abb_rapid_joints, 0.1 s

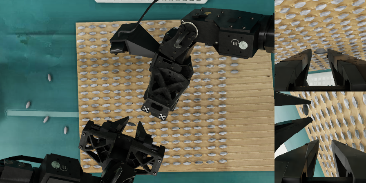R joints -16 21 9 47 63 -15, -6 -11 94, -60 26 -76, 68 -33 -65, 12. L joints -19 19 10 30 65 75, -46 42 81, 43 -15 -89, 32 95 0, 17. Camera -5 10 686, 5 3 -100, 1 -100 -3
T_ROB_R: MoveAbsJ [-16.1,20.9,9.0,46.6,63.3,-14.6], vmax, fine, tool0;
T_ROB_R: g_MoveTo 11.7;
T_ROB_L: MoveAbsJ [-18.8,19.0,9.9,30.0,64.5,75.4], vmax, fine, tool0;
T_ROB_L: g_MoveTo 17.2;

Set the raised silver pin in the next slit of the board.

T_ROB_R: MoveAbsJ [-15.1,21.0,7.5,48.9,62.6,-14.9], vmax, fine, tool0;
T_ROB_R: g_MoveTo 12.7;
T_ROB_L: MoveAbsJ [-18.6,20.1,8.9,30.8,63.3,77.7], vmax, fine, tool0;
T_ROB_L: g_MoveTo 13.3;
